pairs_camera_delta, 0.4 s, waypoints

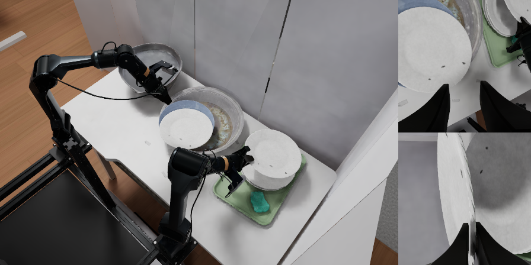R 198 105 1215, 82 -6 57, -40 65 65, 6. L -121 -121 1160, 52 57 64, 53 36 -76, 30. Camera 1198, 0 -55 -83

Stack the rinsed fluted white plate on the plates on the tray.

R: position x=+0 y=+10 z=+12 rotation rx=-0.2 ry=-0.5 rz=+0.0 grip=-6 | L: position x=-8 y=-7 z=-8 rotation rx=+4.0 ry=-0.6 rz=+0.2 grip=+1
